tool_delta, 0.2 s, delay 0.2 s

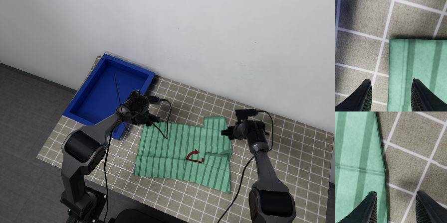R 292 913 286, 1 98 21, 100 -2 4, 32. L -108 907 330, -4 100 0, 99 4 -11, 32. Camera 953, 0 92 39, 100 0 0

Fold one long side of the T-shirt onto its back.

R481488518504500495501 L501502521497500502501
